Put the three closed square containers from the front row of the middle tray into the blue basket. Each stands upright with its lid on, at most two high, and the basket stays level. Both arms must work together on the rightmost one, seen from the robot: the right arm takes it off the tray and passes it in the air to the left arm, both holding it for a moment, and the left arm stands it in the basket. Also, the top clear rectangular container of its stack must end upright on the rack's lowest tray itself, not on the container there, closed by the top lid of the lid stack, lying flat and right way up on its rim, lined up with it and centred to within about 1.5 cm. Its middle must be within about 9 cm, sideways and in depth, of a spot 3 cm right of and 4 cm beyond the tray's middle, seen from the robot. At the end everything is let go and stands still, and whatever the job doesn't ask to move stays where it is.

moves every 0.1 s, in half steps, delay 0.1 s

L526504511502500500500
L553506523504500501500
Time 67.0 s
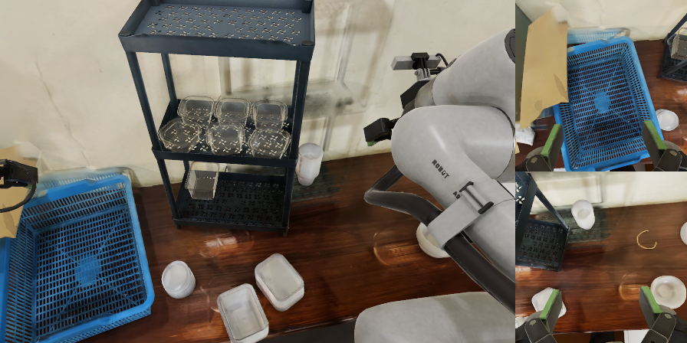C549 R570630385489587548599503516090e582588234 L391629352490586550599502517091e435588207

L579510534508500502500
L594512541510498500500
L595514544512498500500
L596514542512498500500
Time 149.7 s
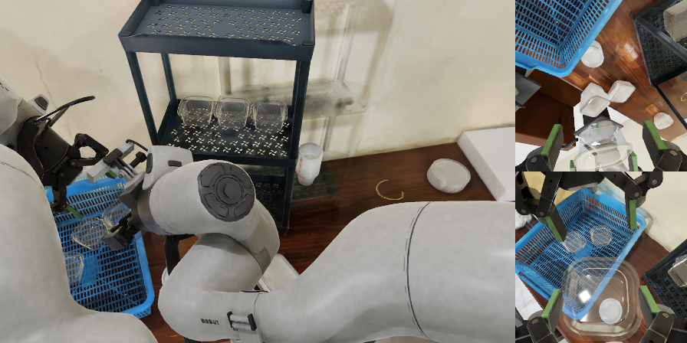C549 R442643347441571538552497585088e573564270 L427643356541591497547482587091e460572257

R497508495
R497508495
R499506496
R500506498
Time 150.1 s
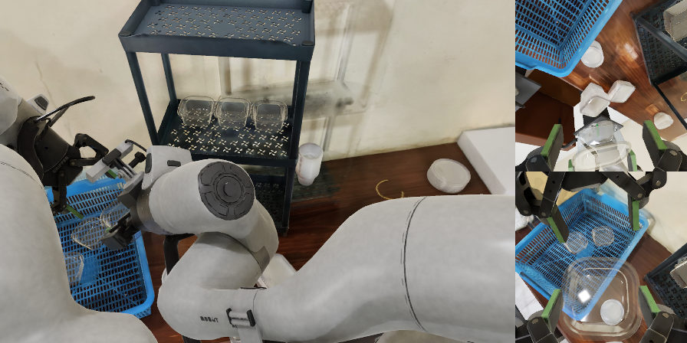C549 R441643347440571537551498586088e573564272 L427643356541591497547482587091e460572257

R502504500
R504502501
R504502499
R504500499
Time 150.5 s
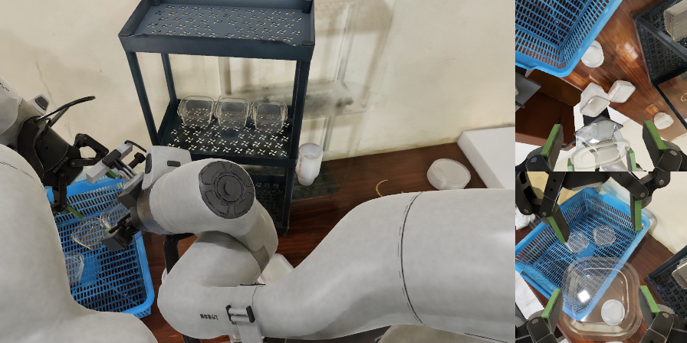C549 R441643347440571537551498586088e573564273 L427643356541591497547482587091e460572257

R504500499
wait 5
L508500491
L517502485
L527502479
L534502472
L539504469
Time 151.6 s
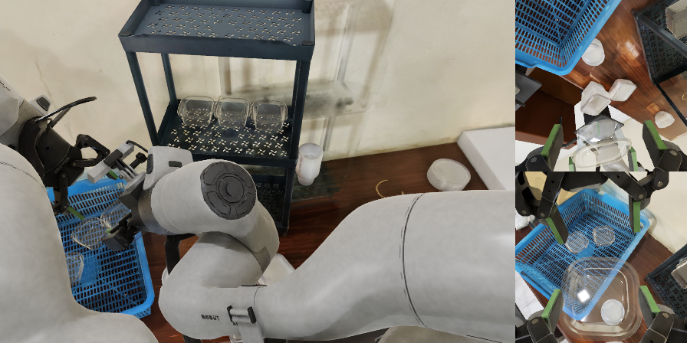C549 R441643347440571537551499586088e573564273 L427643355541591496547483587091e460572256

L541506467
L542508466
L542508464502494498500
L540508463502494498500
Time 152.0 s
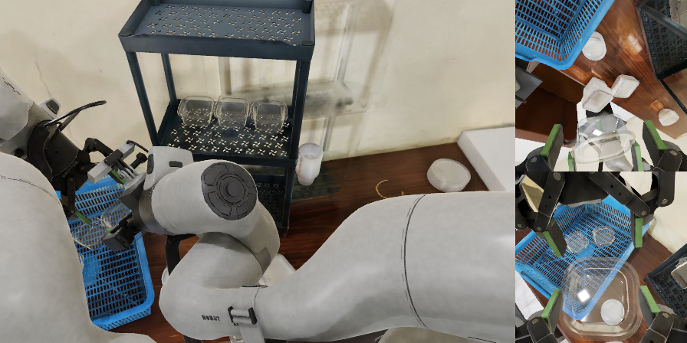C549 R441643347440571537551498586088e573564273 L432643352541591494549484586091e463574253

L538508465504494499500
L530506471504494499500
L524504482504494499500
L520504492504494499500
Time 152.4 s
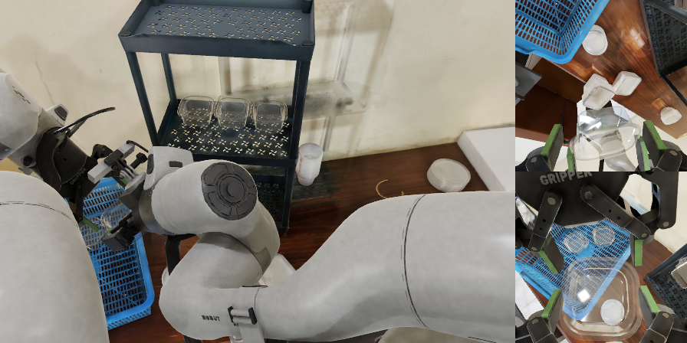C549 R441643347440571537551498586088e573564273 L436644349540591494549484586091e466577250

L519504498502494498500
L518504502502494498500
L516506501502494498500
L514506501
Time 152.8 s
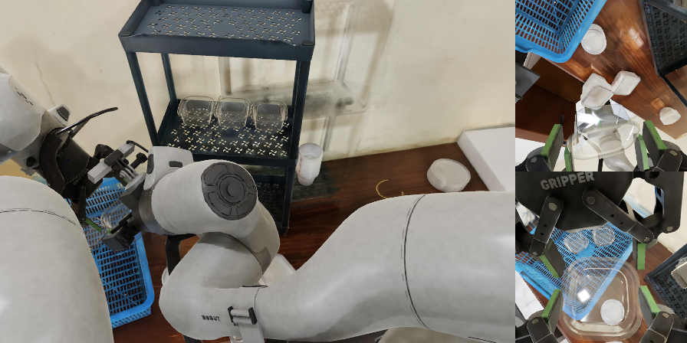C549 R441643347440571537551498586088e573564273 L437644349540591495548484586091e467577249

L513508498498498502500
L513510498493500505500
L513510498488502508500
L511510498484504511500
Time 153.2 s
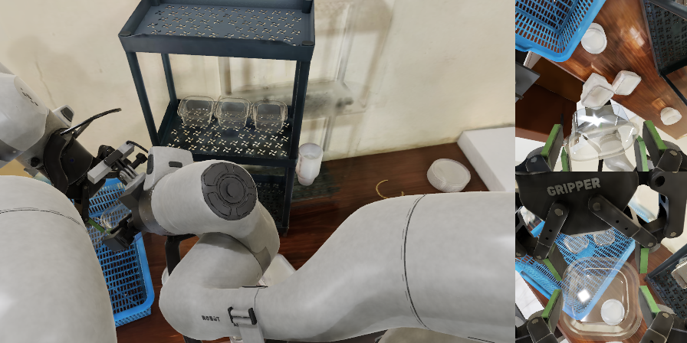C549 R441643347440571537551498586088e573564273 L438644349540591494549484586091e467578249

L503508495479506514500
L500508492476508516500
L499502494482506511500
L499500496487502505500
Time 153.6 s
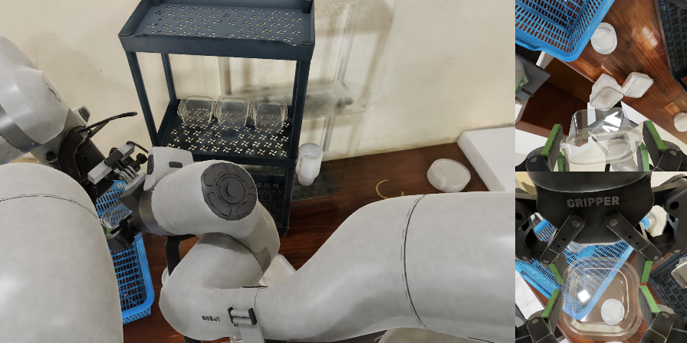C549 R441644347440571537551498586088e573564273 L440647348534593486553494585091e467577251

L498496498493500503484
L496496499496498501484
L498496500498498502486
L498496500498498502488
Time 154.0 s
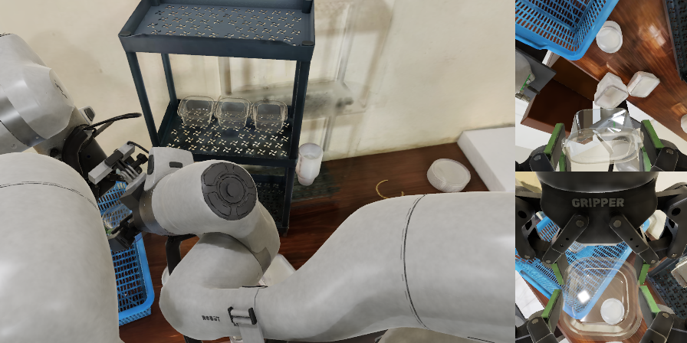C549 R442644347440571537551498586088e573564273 L440647348532593481554499584087e465575253

L498496500498498502488
L498496500498498502488
hold
hold
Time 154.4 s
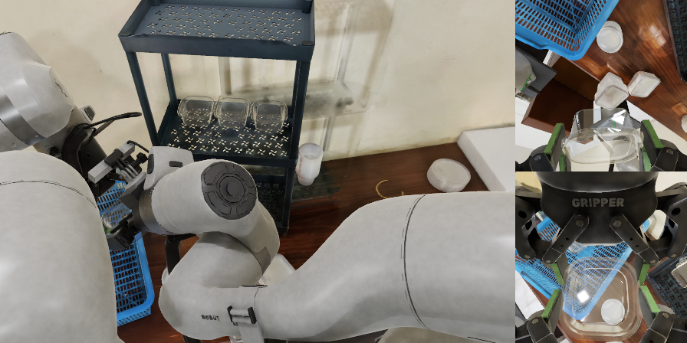C549 R441643347440571537551499586088e573564273 L439647348532593480555499584087e465575253

hold
hold
hold
hold
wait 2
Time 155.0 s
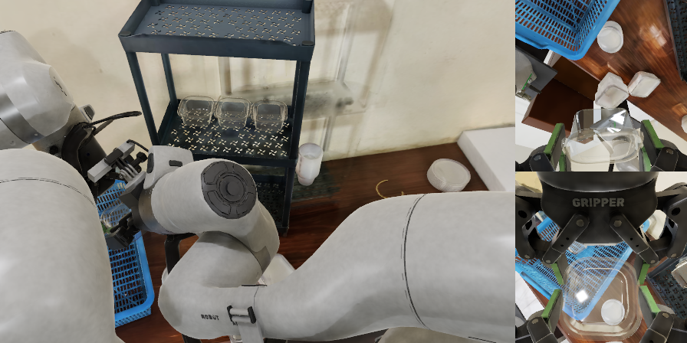C549 R441643347440571537551499586088e573564273 L439646348532593480554500584087e465575253

hold
hold
hold
hold
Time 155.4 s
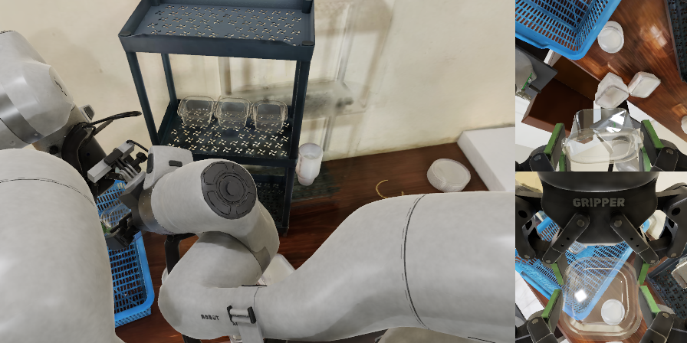C549 R441643347440571537551499586088e573564273 L439646348532593480554500584087e465575253

hold
hold
hold
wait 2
R500504500500500498514
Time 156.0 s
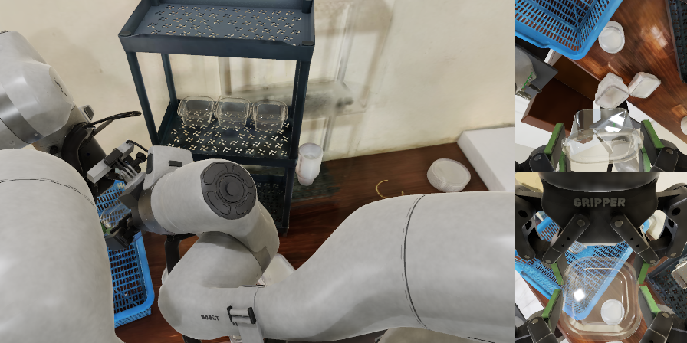C549 R441643347440571537551498586087e573564273 L439646348531593480553501585087e464575253

hold
hold
hold
hold
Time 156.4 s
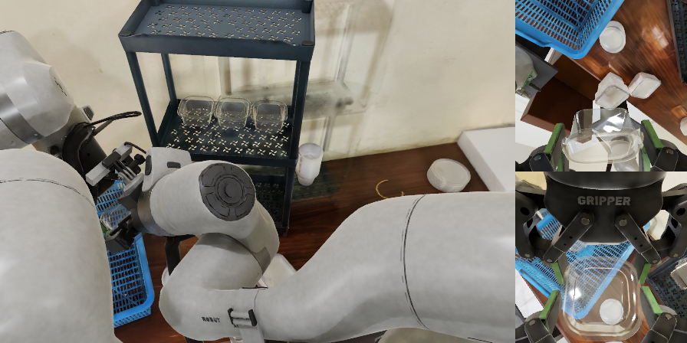C549 R441644347440571537550497587090e573564272 L439646347531593479552501585087e464575253

hold
hold
hold
hold
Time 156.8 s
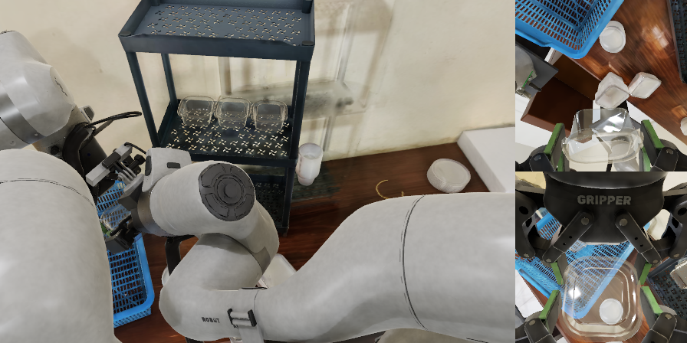C549 R441644347440571537550497587090e573564272 L439646347531593479553501585087e464575253

hold
R500496502
R500496502
R518494491
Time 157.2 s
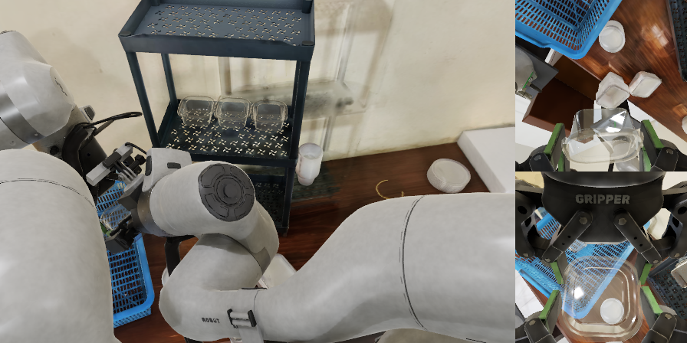C549 R441644347440571537550497586090e573564272 L439646347531593479554501584087e464575253

R539492479
R560490467 L479502514
R576486458 L458502526
R593478464502500500500 L438504534500500500490
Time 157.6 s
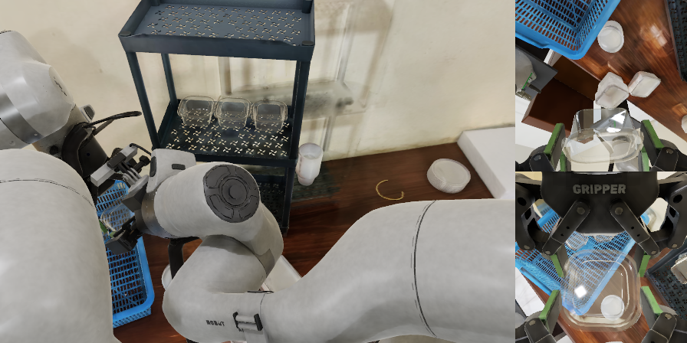C549 R443644346441572537551498586090e575564271 L439646348532593480554500584087e464575253

R607472473502502500500 L425506538498504498490
R593474486 L437506528496506499490
R596470501502502502500 L437524520495512497490
R596468511 L436544514495518495490
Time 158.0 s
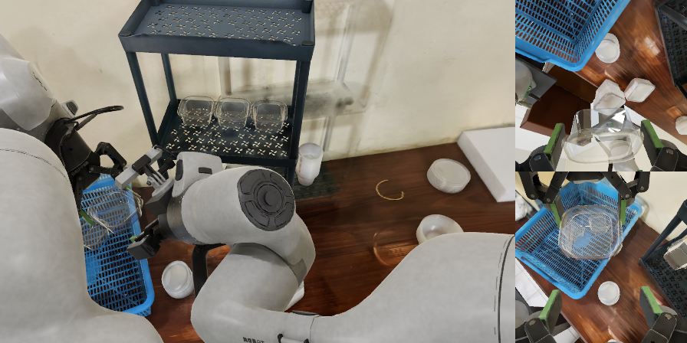C549 R455641342442572538554499584090e588569263 L431647353534592482554496584087e459571259

R598468518500500500500 L431558509495522493490
R600466522 L434572503496524491490
R598466522 L439584500496524491490
R598466522500496502500 L444592497496522491490
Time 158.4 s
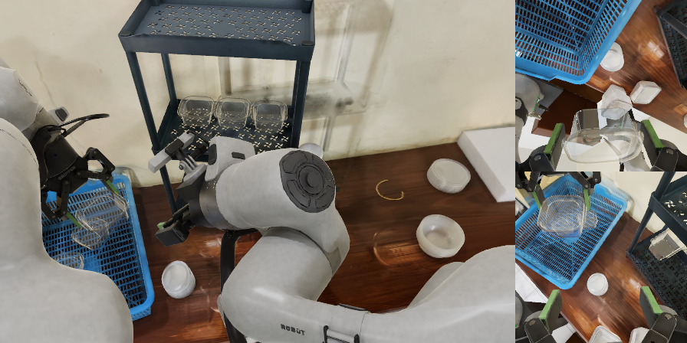C549 R468637347444573539557499582090e598575257 L422655355536591480561493579087e451567266

R579474514 L458576494495518495490
R577474513502496500500 L463578491495518495490
R580476518e551558461 L465584489494518499490
R589474526 L464594487494520499490
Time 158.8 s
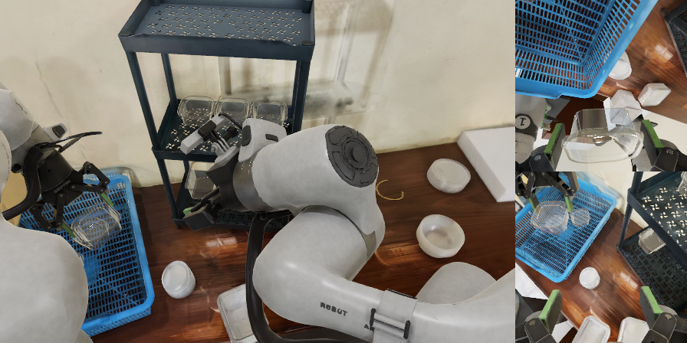C549 R479632350444573538557501582090e606581252 L416666356539589477566490574087e441564272

R576478526504498499500 L470578488494518499490
R580476530 L473582482496516501490
R584476531 L473586480497516504490
R593474537 L473594474497516505490
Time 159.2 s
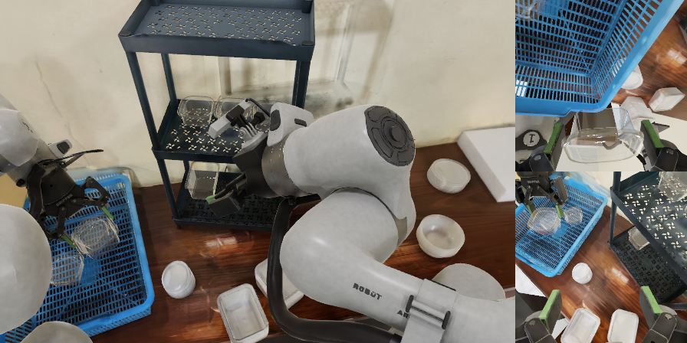C549 R489628354445574539558501581090e609587247 L413677355539588474571489570087e433563277

R574480529 L478574475497514505490
R574478529504496501500 L484572468496514507490
R577478532 L486572460498512512490
R586474538 L485580452497512514490
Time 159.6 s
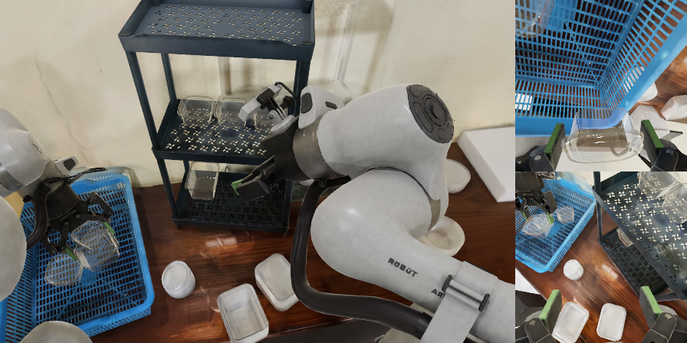C549 R499625359445573539559502581090e611592243 L410689353536589473574490566087e427563280

R569478530e502524478 L486564456498512512490e487500505
R569474532504496499500e498520481 L489562451497510514490
R572474537 L492562447497510516490
R583470545504498499500 L494568440498510518490
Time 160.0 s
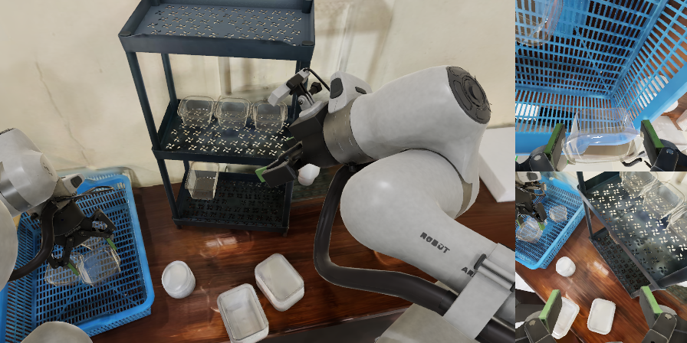C549 R510622364445573540560502580090e611595240 L409698348532591472577493564087e425563281

R566476538 L494552448497508516490
R568476538504496501500 L494546458498506512490
R569476542504494499500 L494542470498506512490
R578474548504494499500 L495544476498506510490
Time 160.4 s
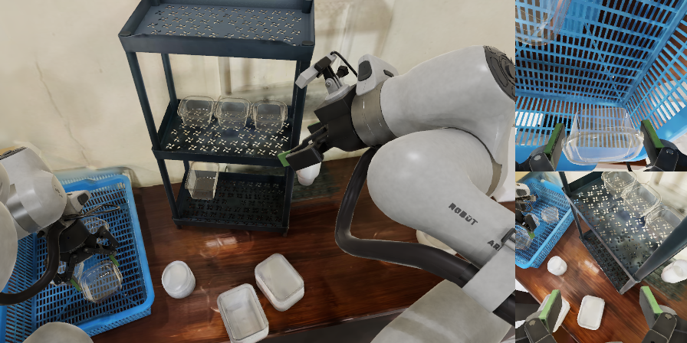C549 R520618369445573541561501579090e610596239 L409706343527592472578497562087e424563281

R563480541502494498500 L498536481496506507490
R564480546 L499536485497504505490
R567482554502496498500 L498536489497502505490
R575480564 L498540491495502505490
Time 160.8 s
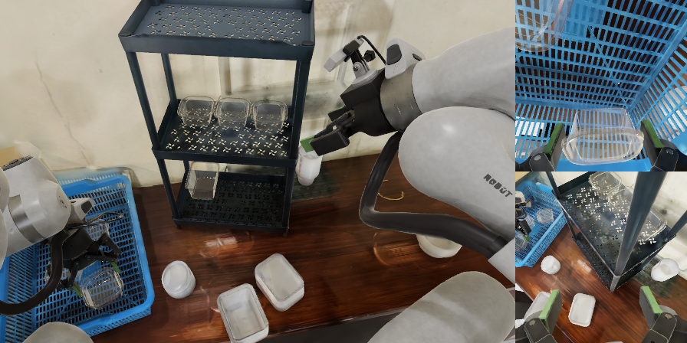C549 R528614373444572542561501579090e610596239 L409710341525593472579497561087e422563283

R561486553 L500532490495502505490
R562486557501496496500 L500532492
R565486562501496496500 L499532494
R574482570503496496500 L497534493
